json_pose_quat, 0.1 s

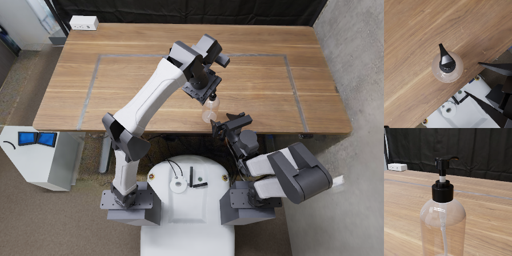R 307 -119 96, 92 39 -4, 39 -92 -1, 74. L 295 -20 252, 32 -27 -91, -65 -76 0, 42. Camera -135 14 868, 46 -2 -89, -1 -100 2
{"right": {"position": [0.307, -0.119, 0.096], "rotation": [0.140, -0.708, -0.142, -0.677], "gripper": 0.074}, "left": {"position": [0.295, -0.020, 0.252], "rotation": [0.073, 0.915, -0.341, 0.203], "gripper": 0.042}}

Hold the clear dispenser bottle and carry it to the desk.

{"right": {"position": [0.324, -0.109, 0.098], "rotation": [0.142, -0.703, -0.140, -0.683]}, "left": {"position": [0.295, -0.020, 0.255], "rotation": [0.075, 0.914, -0.339, 0.211]}}
